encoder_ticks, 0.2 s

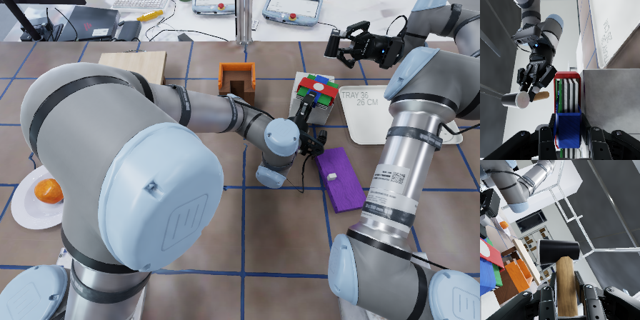R joints 68 -24 34 15 -34 92, 689 -270 239, -14 96 24, 45 -15 88, 25. L joints -132 -128 -97 -135 -105 270, 554 -207 137, 89 -46 0, 0 1 -100, 30. Camera 4 -2 725, 49 2 -87, 2 -100 -1
2819,1780,2432,2224,1664,3100,25,551,591,948,515,858,5123,30

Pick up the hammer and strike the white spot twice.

2819,1780,2432,2224,1664,3100,0,553,587,947,520,859,5123,0
